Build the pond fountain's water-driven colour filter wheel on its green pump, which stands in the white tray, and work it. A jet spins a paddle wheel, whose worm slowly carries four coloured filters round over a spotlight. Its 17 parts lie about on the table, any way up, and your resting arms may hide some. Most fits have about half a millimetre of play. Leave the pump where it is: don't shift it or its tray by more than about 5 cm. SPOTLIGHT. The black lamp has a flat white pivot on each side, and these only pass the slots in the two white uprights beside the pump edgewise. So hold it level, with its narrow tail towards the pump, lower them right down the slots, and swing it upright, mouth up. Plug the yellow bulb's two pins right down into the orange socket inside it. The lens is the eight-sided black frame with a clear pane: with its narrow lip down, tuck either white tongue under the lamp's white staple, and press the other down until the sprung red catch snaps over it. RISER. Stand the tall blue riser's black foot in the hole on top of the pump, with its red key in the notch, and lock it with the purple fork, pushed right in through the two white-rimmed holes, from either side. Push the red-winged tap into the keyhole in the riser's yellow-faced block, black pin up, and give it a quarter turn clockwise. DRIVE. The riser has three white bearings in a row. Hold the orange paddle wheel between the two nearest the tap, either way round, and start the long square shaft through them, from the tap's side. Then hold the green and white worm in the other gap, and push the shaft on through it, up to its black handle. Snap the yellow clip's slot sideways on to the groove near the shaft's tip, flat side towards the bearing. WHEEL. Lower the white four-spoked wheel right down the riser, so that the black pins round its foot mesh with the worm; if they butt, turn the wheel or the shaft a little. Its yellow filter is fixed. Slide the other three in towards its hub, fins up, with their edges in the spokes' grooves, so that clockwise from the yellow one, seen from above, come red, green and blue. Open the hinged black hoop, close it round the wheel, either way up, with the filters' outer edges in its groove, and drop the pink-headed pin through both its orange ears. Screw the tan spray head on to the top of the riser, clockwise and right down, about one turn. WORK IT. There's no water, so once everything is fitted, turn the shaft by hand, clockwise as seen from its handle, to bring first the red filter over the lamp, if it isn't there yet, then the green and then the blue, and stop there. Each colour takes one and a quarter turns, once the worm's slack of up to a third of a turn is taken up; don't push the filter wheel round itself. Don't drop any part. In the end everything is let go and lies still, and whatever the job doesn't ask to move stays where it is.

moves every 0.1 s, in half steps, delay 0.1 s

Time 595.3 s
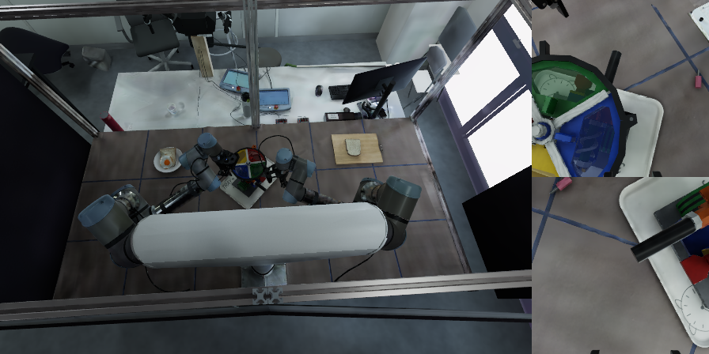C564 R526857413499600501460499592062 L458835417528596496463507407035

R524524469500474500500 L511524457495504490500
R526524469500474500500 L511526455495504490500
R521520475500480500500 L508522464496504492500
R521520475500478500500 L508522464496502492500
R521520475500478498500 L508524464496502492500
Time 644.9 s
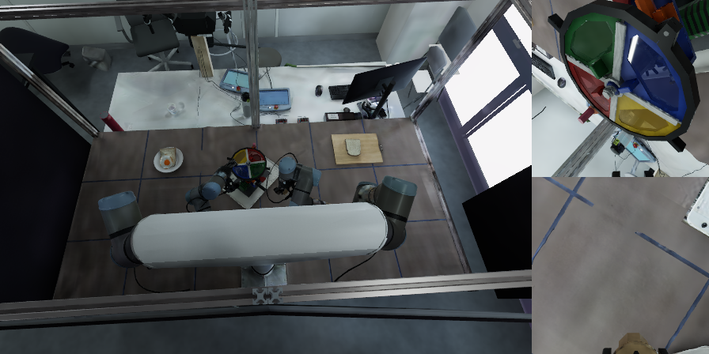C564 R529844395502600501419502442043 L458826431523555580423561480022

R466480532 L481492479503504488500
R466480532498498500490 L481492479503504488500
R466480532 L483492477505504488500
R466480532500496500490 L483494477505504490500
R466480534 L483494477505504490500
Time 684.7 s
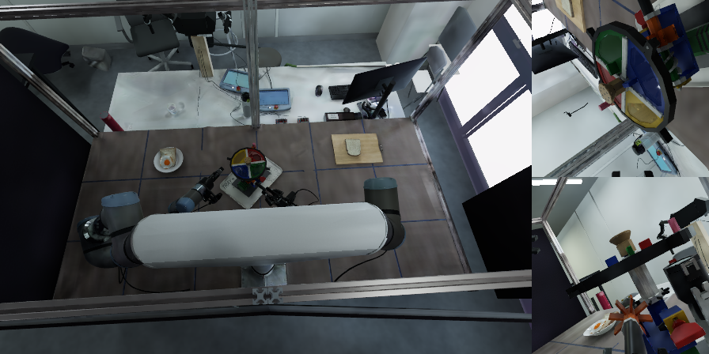C564 R501871408422498562555545570042 L445822417542541581440579491022

R489500509
R492500508
R492500508
R494500506
R494500506
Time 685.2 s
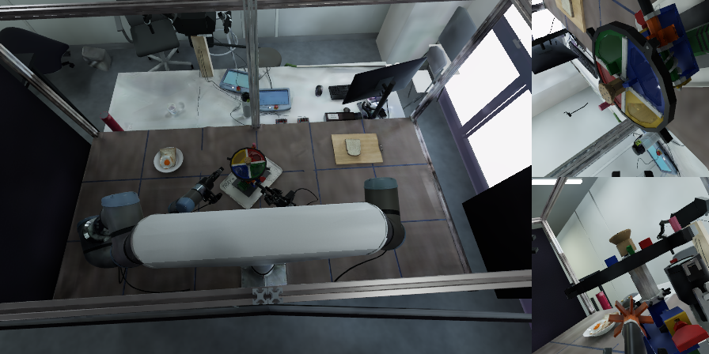C564 R500871408422498562555545570042 L445822417542541581440579491022

R494500506498500502500
R494500506
R494498508
R494498508
R494498508
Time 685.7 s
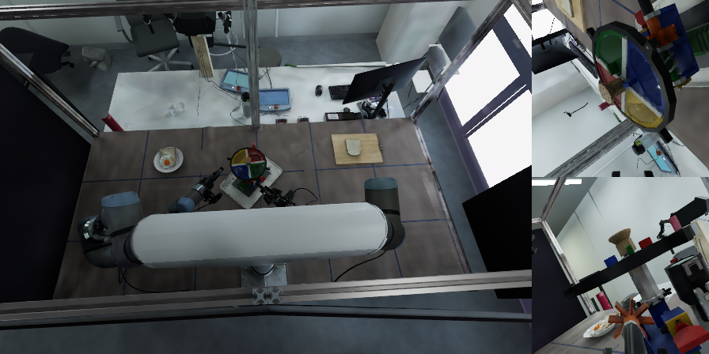C564 R499871409422498562555546570042 L445822417542541581440579491022

R492500508
R492500506
R494500506
R496500504
hold
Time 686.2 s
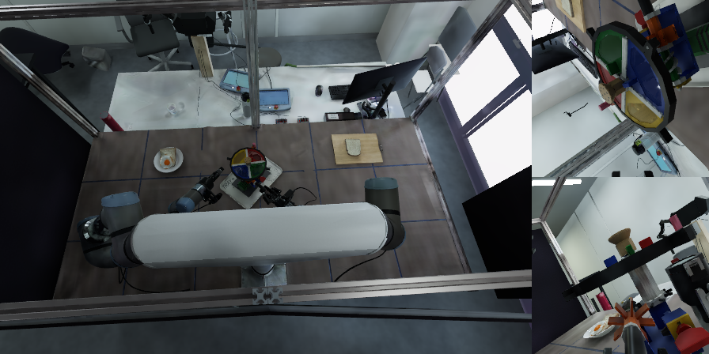C564 R498871410422498562555546570042 L445822417542541581440579491022

hold
hold
R500500502500500500460
R500500500500500500460
R500500500500500500460
hold
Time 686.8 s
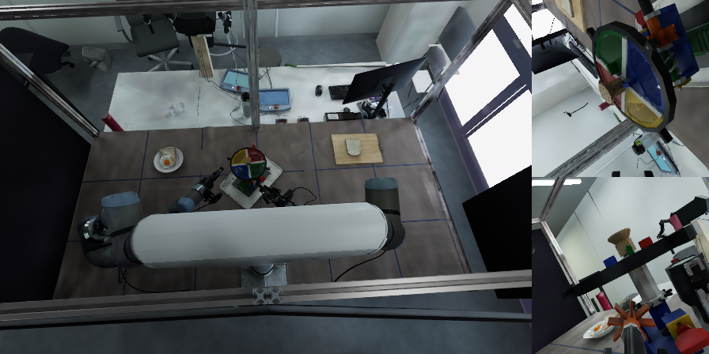C564 R498871410422498562555546570026 L445822417542541581440579491022

R500500500500500500468
R500500500500500500480
R500500500500500500480
R500500500500500500480
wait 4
R500500500464500528490
R500500500427498558490
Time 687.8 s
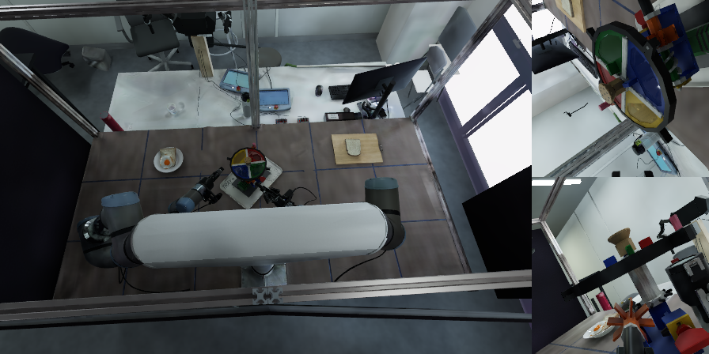C564 R498871410422498562553550568020 L445822417542541581440579491022

R500500500393498584490
R500500500370498603490
R500500500359498612490
R500498500353498618490
R500498500349498621490
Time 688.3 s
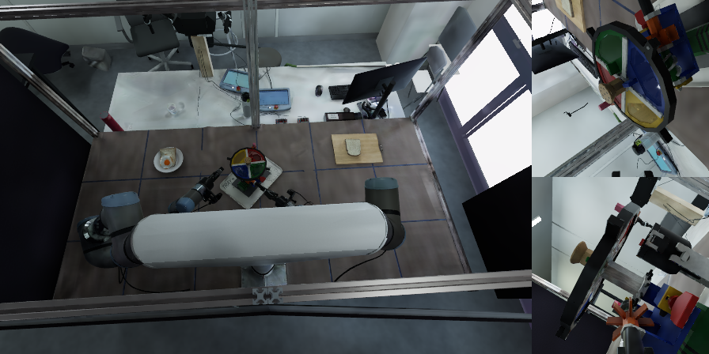C564 R498871410422499562515597521020 L445822417542541581440579491022

R500498500344498625490
R500498500340498629490
R500498500336496633490
R500500500330496636490
R500500498326496638490
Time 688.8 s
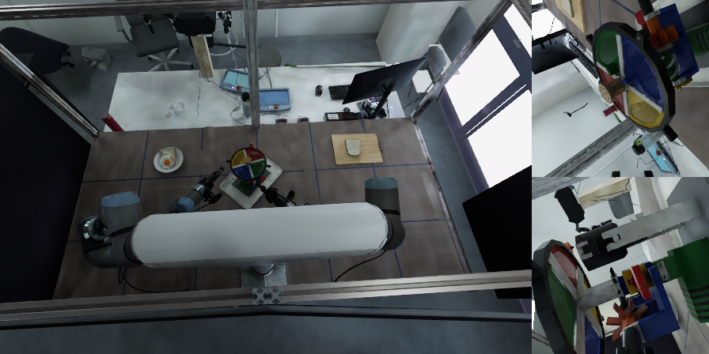C564 R498871410422498562462581455020 L445822417542541581440579491022

R500500500321496642490
R500500500317496646490
R500500500313496649490
R502500500309496653490
R500500500303496657490
